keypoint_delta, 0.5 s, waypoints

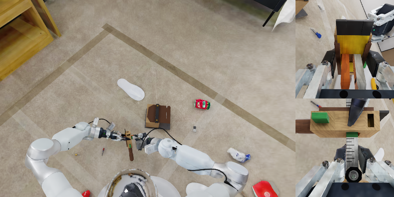R -64 1282 327, -65 66 38, -13 -58 80, 18. L -100 1280 318, 96 26 -11, 16 -82 -55, 44. Camera 1531, 2 90 43, 100 -2 0

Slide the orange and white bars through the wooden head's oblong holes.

R502499500498490514503511485 L501499500494536523508464475
